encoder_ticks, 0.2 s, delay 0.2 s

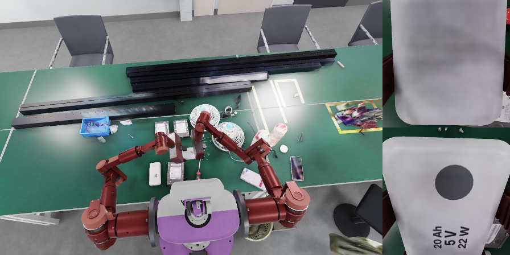R joints 158 -91 -135 -82 58 124 149, 404 -37 117, -1 7 -100, -100 -8 1, 74. L joints 29 79 -24 -104 -67 92 6, 401 40 113, 2 -35 -94, -100 -4 0, 73. Camera -98 21 1300, 50 -3 -87, -9 -100 -1
3851,1015,510,1113,2712,3462,3747,74,2374,2949,1775,869,1287,3090,2111,73

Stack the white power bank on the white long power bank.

3852,1015,510,1113,2713,3462,3743,92,2374,2949,1774,869,1287,3090,2111,32
